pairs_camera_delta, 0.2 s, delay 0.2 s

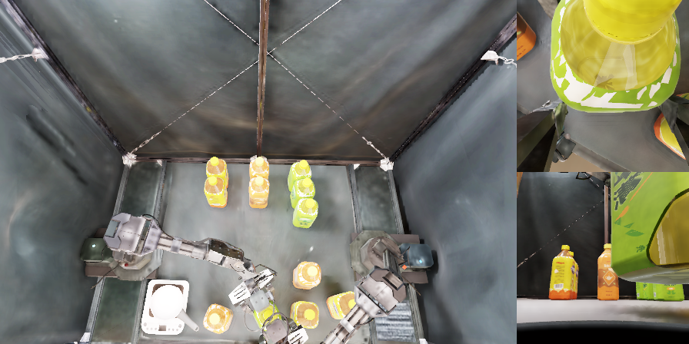R 49 504 988, -32 -17 93, 87 -44 22, 69. L 11 444 1009, 33 83 44, 85 -47 25, 68. Camera 1251, 2 -43 -90

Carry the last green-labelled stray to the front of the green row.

R: position x=-15 y=-46 z=-2 rotation rx=-0.4 ry=-2.6 rz=-4.5 grip=-16 | L: position x=-17 y=-39 z=-5 rotation rx=+0.1 ry=-1.7 rz=-4.8 grip=-16
